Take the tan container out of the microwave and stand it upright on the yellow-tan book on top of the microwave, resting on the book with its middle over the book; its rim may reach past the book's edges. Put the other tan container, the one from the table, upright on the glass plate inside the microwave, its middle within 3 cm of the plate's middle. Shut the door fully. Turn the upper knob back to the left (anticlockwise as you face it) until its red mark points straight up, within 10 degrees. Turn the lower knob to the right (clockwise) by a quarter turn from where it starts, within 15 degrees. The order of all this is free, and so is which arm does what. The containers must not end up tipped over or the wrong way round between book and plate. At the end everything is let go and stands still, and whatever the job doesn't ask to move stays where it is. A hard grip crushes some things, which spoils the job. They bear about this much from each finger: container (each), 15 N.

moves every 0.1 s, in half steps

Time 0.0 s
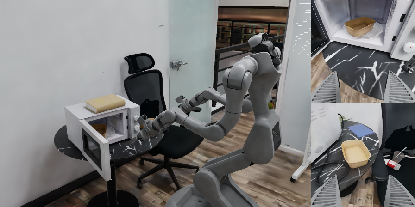C520 R525716758437564544557499582119e639656665 L463717665440565546559497581119e574656570 E500533

B503504502 E499498
B506507501
B509511501
B511514502
B513516502
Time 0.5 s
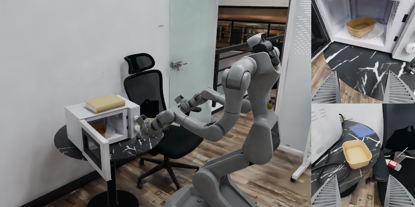C520 R523716757437564544557499582119e637656664 L461717664440565546559497581119e572656569 E500533

B514516502
B514517502
B514517501
B514517501
B514517502
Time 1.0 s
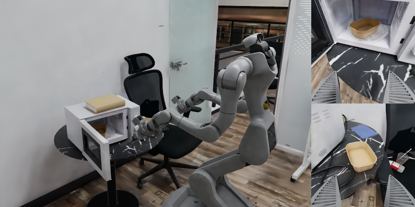C520 R517716756437564544556499583119e632656663 L455717662440565546559497581119e567656567 E500533

B514517502
B511513501
B508509501
B505506501
B504504501
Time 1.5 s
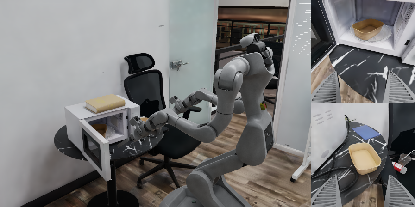C520 R513716754437564543556499583119e628656662 L451717661440565546558497581119e563656566 E500533

hold
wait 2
L509492525501506504500e500500500
L537476588503524515500e499500503
L580458656506548527500e501500502
L636454693507564532500e504500502
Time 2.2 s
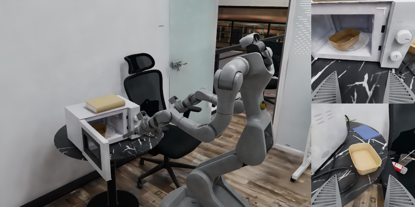C520 R512716754437564543556499583119e627656662 L464710685445556562577504564119e563656567 E500533

L677462689508568530500e506502501
L682476653507562524500e507502500
L628490587503540515500e504502499
L553496529502516506500e502500496
L508500502
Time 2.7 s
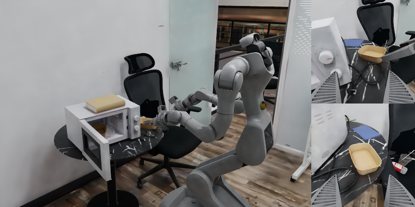C520 R512716754437564543556499583119e627656662 L495706712465547581593514533119e564656568 E500533

hold
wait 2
R503502505e503500501
R514510517501500504500e512504504
R531518535501498509500e526506507
R553530546501498512500e540508509
